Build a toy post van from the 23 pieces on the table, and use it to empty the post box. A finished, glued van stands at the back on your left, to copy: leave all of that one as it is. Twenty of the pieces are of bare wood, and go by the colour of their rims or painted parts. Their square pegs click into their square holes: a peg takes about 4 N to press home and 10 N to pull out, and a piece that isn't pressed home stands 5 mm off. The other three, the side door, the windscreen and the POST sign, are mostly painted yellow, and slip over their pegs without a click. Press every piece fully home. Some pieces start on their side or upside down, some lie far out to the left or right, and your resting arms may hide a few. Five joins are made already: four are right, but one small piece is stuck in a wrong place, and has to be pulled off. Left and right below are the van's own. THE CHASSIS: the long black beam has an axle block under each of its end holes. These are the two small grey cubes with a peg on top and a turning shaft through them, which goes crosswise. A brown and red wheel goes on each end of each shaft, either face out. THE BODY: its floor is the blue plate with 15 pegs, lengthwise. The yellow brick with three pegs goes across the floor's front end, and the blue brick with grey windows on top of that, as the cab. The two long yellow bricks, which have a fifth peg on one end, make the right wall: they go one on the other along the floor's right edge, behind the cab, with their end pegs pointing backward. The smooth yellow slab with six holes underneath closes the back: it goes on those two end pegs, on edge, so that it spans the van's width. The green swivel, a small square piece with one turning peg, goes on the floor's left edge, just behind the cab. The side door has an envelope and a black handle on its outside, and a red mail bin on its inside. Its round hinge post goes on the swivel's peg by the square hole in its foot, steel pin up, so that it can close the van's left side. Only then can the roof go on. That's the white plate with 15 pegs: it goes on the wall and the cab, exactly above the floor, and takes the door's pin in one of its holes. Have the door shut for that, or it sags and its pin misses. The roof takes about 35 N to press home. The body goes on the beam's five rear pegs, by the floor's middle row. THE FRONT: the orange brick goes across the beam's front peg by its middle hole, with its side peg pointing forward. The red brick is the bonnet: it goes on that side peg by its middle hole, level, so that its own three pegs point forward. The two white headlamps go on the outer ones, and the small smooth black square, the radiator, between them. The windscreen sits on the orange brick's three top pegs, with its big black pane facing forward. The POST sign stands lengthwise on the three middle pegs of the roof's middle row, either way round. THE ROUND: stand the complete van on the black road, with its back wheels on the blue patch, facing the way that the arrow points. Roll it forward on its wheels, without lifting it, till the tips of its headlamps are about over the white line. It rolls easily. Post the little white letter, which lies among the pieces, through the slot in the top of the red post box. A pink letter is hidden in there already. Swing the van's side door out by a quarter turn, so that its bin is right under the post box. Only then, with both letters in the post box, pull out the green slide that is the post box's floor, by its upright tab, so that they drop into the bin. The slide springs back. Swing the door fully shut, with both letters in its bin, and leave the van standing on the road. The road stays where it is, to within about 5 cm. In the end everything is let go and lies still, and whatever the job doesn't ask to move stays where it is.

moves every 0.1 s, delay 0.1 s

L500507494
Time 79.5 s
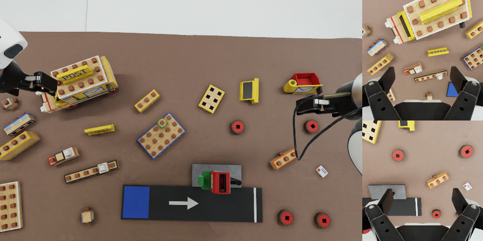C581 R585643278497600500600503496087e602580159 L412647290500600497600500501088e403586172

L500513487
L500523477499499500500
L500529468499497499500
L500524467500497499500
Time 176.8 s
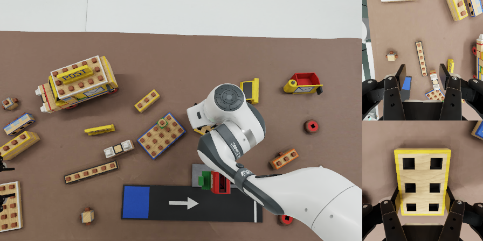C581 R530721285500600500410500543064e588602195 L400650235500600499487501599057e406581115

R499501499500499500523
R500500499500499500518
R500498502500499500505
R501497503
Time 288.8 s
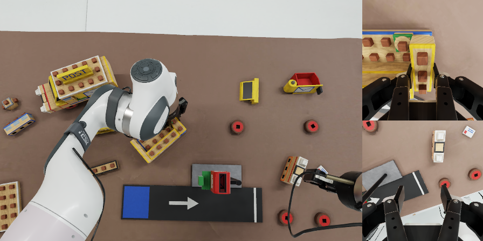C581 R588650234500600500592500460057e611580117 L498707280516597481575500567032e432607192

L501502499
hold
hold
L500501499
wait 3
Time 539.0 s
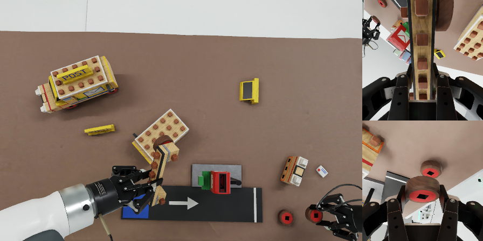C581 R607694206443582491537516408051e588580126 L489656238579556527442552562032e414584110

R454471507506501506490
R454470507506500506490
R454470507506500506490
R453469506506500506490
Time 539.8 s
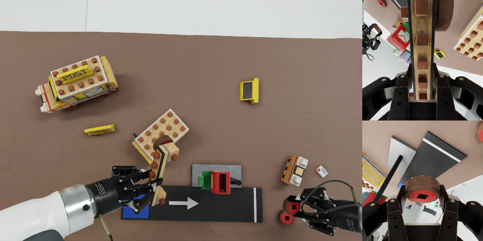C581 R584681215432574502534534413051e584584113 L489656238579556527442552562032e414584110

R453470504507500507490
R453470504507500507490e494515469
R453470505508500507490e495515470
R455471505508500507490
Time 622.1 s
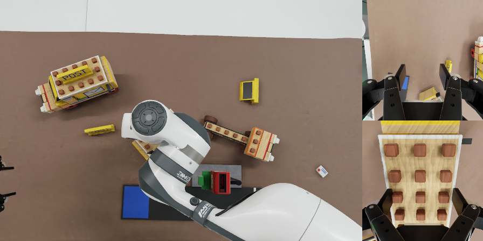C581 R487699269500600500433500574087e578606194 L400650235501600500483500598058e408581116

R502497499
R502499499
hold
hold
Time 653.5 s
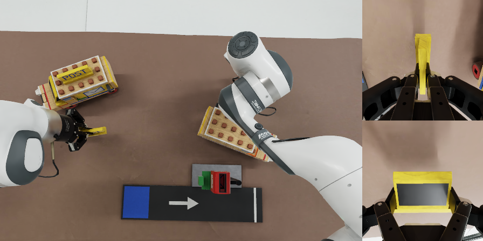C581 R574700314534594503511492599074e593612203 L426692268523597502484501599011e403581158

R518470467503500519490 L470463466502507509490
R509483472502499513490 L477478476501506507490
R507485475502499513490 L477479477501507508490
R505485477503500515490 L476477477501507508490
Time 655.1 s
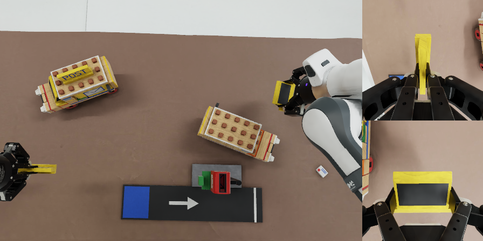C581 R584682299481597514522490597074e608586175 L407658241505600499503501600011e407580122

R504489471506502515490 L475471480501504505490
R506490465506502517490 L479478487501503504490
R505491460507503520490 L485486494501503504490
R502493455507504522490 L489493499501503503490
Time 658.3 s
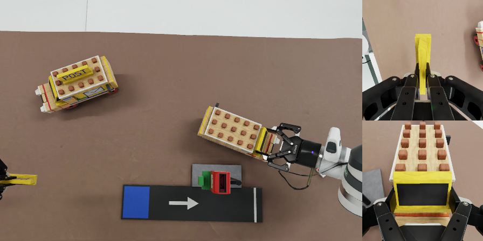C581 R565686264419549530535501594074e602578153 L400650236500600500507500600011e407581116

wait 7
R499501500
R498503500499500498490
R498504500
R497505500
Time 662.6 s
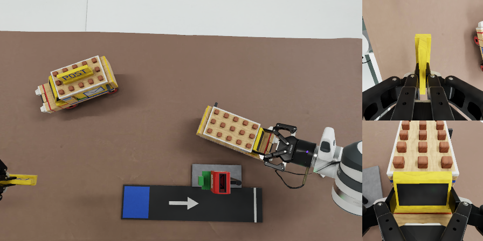C581 R563690264419551530535501594074e603579155 L400650235500600500507500600011e407581116

R500502500
hold
hold
hold
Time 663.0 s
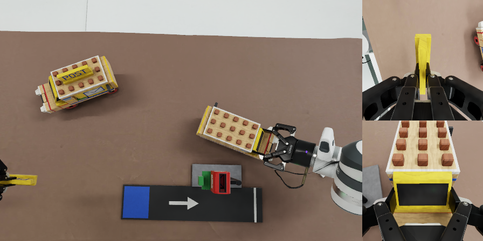C581 R563691264419551530535501594074e603579156 L400650235500600500507500600011e407581115

hold
R500501500
R501503499
R501505499
R501506498
R501507498
R501508497
R501509497
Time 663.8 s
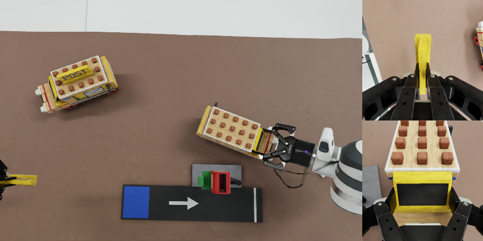C581 R563691264419551530535500594074e603579156 L400650235500600500507500600011e407581115

R502511496
R502511496
R502511496
R502511496
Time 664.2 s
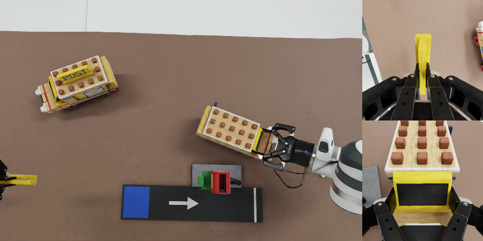C581 R563691264419550530535500594074e603579156 L400650235500600500507500600011e407581115

R503511496
R503511496
R503511496
R503511496
R503511496
R502509497
R502506498
R501504499
R501502500
R501502500500500500514
R501502500500500500513
R501502500500500500513
R501502500500500500508
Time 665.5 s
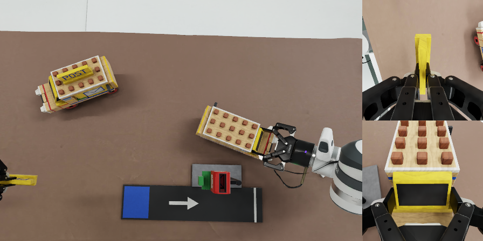C581 R563691264419550531535500594083e603579156 L400650235500600500507500600011e407581115

hold
hold
hold
hold
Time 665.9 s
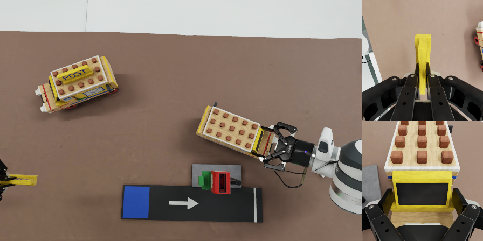C581 R563692264419550530535500594087e603579157 L400650235500600500507500600011e407581115

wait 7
R509494497 L509501503
R517489494 L519501505
R525480487500499497500 L533502509
R529472479500497494500 L543504512500501499490
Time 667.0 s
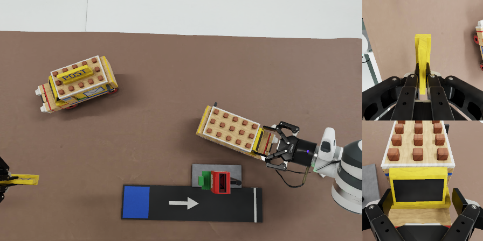C581 R566691265419550532537500593087e604579156 L402650236500600500507500600011e407581115

R526471477500497492500 L541504512
R520470473498496488500 L544505514498501497490
R513473469497495485500 L546506517498501495490
R510476467497494482500 L550506520497502494490
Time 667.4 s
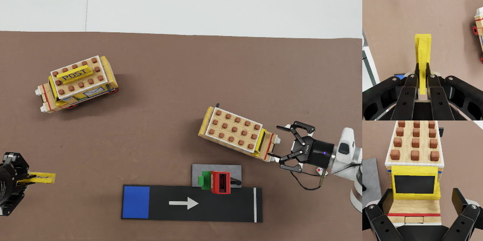C581 R574685264422555531534495594087e601578150 L413650237498600502508498600011e407581116

R509478467497495481500 L554505522497502494490
R508480468497495481500 L555505523496502494490
R507483469497495480500 L556504524496502494490
R507485470496495480500 L556505524496503494490
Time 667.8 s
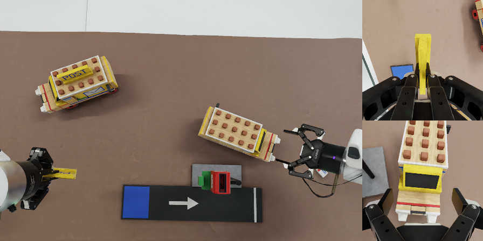C581 R577677259432568526526489596087e595578138 L428652240500600502511498599011e408580121

R508486471496495480500 L557505524496503494490
R509486472496495480500 L557505523495503493490
R510485473496495480500 L557505523495503493490
R510484475495494480500 L557505523495503493490
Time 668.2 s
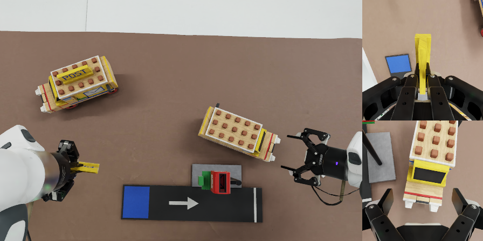C581 R578673255441578522519486597087e591578131 L440653244502600501514499599011e408579127

R511484476495495479500 L557505523495503493490
R511483478495495479500 L558505522495503492490
R512483478495495479500 L559505522495503492490
R512483478495495480500 L558505522495503492490
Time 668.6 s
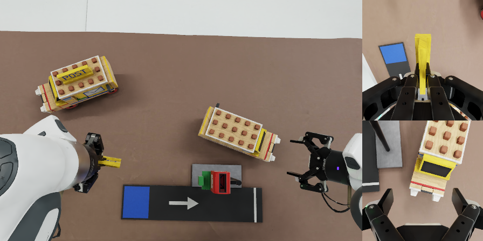C581 R580669251454587517509486599087e587580126 L454654248505600500517499598011e409578135

R513483477495495480500 L559505522495503492490
R514482477495495480500 L559505522495503492490
R515482477495495479500 L558506522495504493490
R515480476494495479500 L558506522495504493490
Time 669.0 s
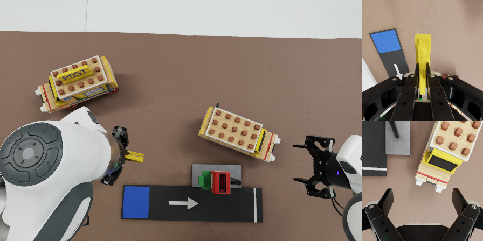C581 R581663246470595510497488599087e583581122 L471654252509600499522499598011e410579146

R516479476494495479500 L557506522495504493490
R516478476494496479500 L556506523496503494490
R518475475495497480500 L555507524496503494490
R519472473495497481500 L554507525496503495490
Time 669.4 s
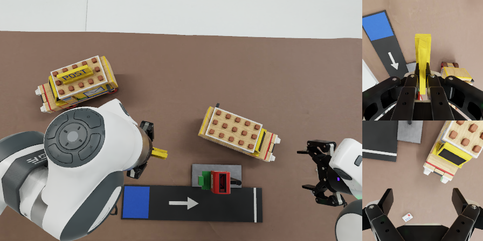C581 R583658242482598505488493599087e581583120 L484655254514599497525499597011e412581154

R520469471496498482500e490509481 L554507525496503495490
R517477477497500485500e492507483 L554507526496503495490
R513485482498502489500 L554507526496503495490
R511493486499503492500 L554507525496503495490
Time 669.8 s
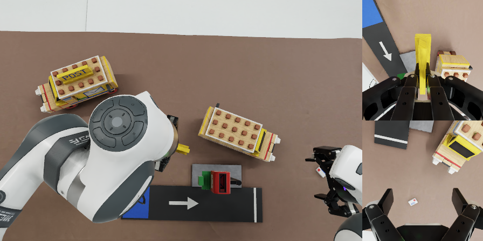C581 R586651238494600501482498598087e579584117 L499656258516599496528499596011e415584165

R510497488499503493500 L554508525496503495490
R509497489499503494500 L553508525496503495490
R509497489499503494500 L552508524495502496490
R506497490499503495500 L551509524495502496490
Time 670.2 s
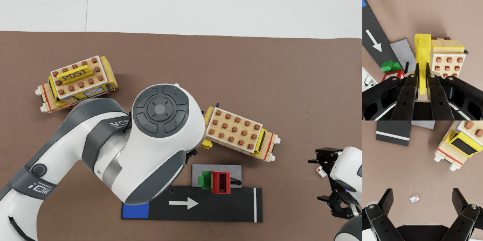C581 R587651237497600500482499598087e579584117 L514657262520598496532497595011e420590175

R503497492500502497500 L550511524495502497490
R501498495 L550512524495501497490
R501500497 L547515524494501497490
R502502499 L543517523494500497490
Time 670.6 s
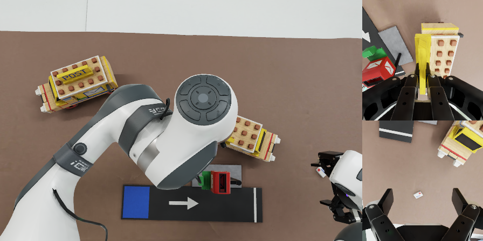C581 R588649235500600500484500599087e578585115 L531658266522597495535497594011e429600185

R502503500 L536518523495500497490
R501503501 L525517521495499498490
R500502501 L517518519496499499490
R499501502 L510519517496498499490
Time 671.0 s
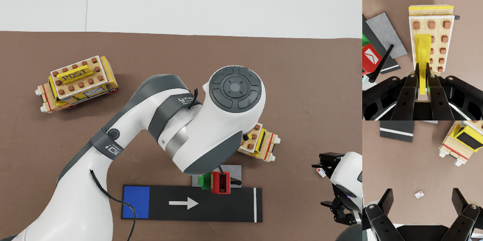C581 R588650234500600500485500599087e578585114 L540661268523597494536497593011e437610191

R499500502 L507519516497498499490
R499500503 L504519514497498500490
R499500503 L501516513497498500490
R500500503 L499517511497498500490
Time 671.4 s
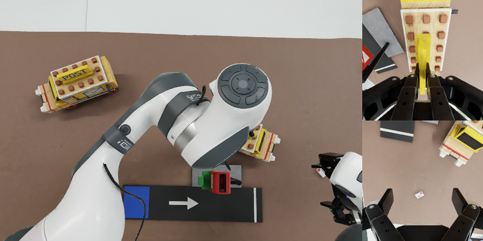C581 R588650234500600500485500599087e578585114 L544663270524597493536497593011e441615193

R500500503 L496518511496499500490
R500500502 L495519511497499500490
L495520511497499500490
L495518511497499500490
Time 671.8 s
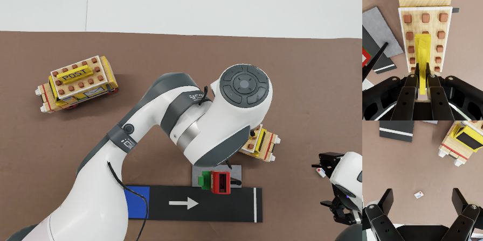C581 R588650234500600500485500599087e578585114 L545665270524597493536498593011e441616193

L495516511
L495514511
L495513511
L495512511
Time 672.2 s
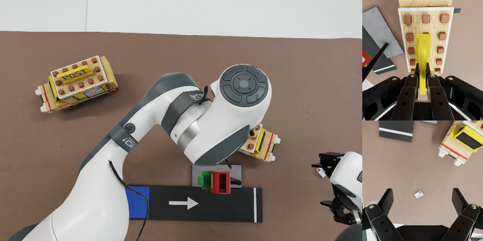C581 R588650234500600500485500599087e578585114 L544667270523597492536499593011e442617194

L496510510
L498507507
L499503504
hold
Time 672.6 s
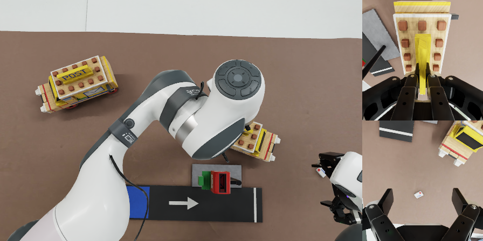C581 R588650234500600500484500599087e578585114 L543670273524597492535500594011e442619195

L500497497
L500496496
L500497495
L500499496
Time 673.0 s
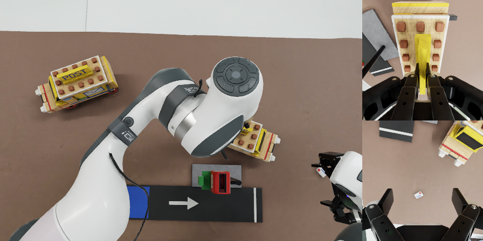C581 R588650234500600500484500599087e578585115 L543670273524597491535500594011e442620196

L500500497
L499500498
hold
hold
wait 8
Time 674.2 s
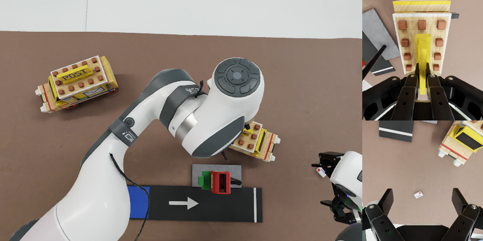C581 R588650235500600500484500599087e578585115 L544670272524597491536500593011e442620195

hold
hold
hold
hold
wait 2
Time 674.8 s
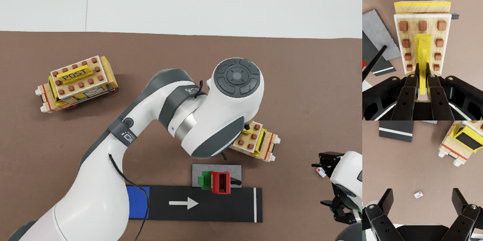C581 R588650235500600500484500599087e578585115 L543669272524597491536500593011e442619195

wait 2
L503500501500499499490
L505501500500499498490
L506501500
L507502499500498498490
L506501499
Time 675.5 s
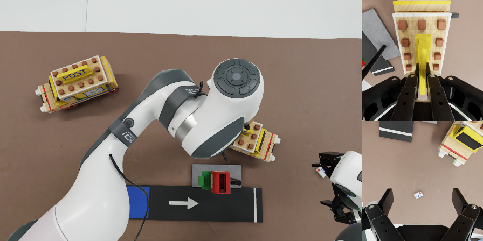C581 R588650235500600500484500599087e578585115 L544670272524597491536500593011e442619195

L505500499
L503500499
L503499500
L503499500
L503499500
L502499500
L502499500
